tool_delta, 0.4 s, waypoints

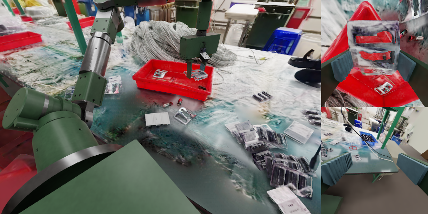R 446 77 -297, 72 37 59, 69 -29 -66, 86. L 152 290 549, 2 100 -6, -89 -1 -46, 62. Base. Head 49 41. Camera 399, 0 66 75, 100 0 0

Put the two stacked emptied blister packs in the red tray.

R500500500500500500500 L388476503503496434460 B500500500 E499499
